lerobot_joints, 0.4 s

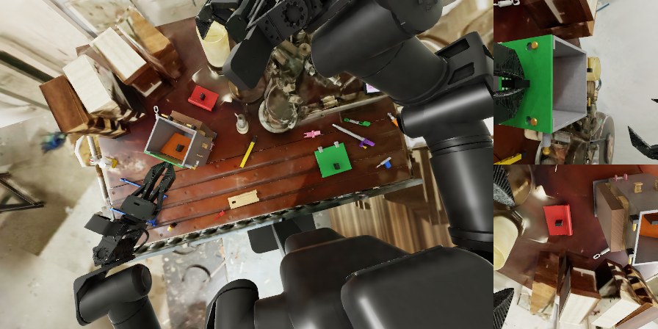R joints -81 -12 60 -85 17 18 76, 560 142 308, 31 53 -79, 57 57 60, 95. L joints 57 40 60 -131 52 21 -44, 350 377 200, 75 -55 -37, -59 -81 0, 10. Camera 288 136 700, 1 1 -100, -25 -97 -1
{"right_j1.pos": -81.1, "right_j2.pos": -11.5, "right_j3.pos": 59.9, "right_j4.pos": -85.4, "right_j5.pos": 16.9, "right_j6.pos": 17.8, "right_j7.pos": 76.0, "right_grip.pos": 100, "left_j1.pos": 57.5, "left_j2.pos": 39.9, "left_j3.pos": 59.7, "left_j4.pos": -131.0, "left_j5.pos": 51.6, "left_j6.pos": 21.1, "left_j7.pos": -43.8, "left_grip.pos": 11}

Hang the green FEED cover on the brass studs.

{"right_j1.pos": -81.1, "right_j2.pos": -11.5, "right_j3.pos": 59.9, "right_j4.pos": -85.4, "right_j5.pos": 16.9, "right_j6.pos": 17.8, "right_j7.pos": 76.0, "right_grip.pos": 100, "left_j1.pos": 57.4, "left_j2.pos": 39.7, "left_j3.pos": 59.5, "left_j4.pos": -130.9, "left_j5.pos": 51.2, "left_j6.pos": 21.1, "left_j7.pos": -43.8, "left_grip.pos": 30}
